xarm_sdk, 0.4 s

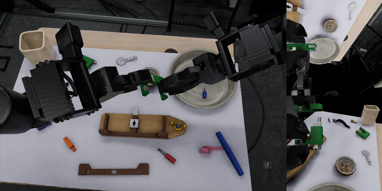R 439 -21 179, -12 72 -68, 24 -64 -73, 12. L 426 46 240, 48 -55 -68, 13 -73 68, 15. Camera 155 21 759, 41 3 -91, 7 -100 0
right.set_servo_cartesian([438.7, -21.3, 178.5, -133.0, -5.4, 14.6])
right.set_gripper_position(124)
left.set_servo_cartesian([426.1, 46.0, 240.3, 135.3, -16.0, 25.5])
left.set_gripper_position(160)

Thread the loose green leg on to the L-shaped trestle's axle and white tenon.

right.set_servo_cartesian([438.6, -21.1, 178.4, -133.0, -5.4, 14.6])
right.set_gripper_position(0)
left.set_servo_cartesian([428.3, 40.4, 234.3, 135.2, -15.9, 25.6])
left.set_gripper_position(0)
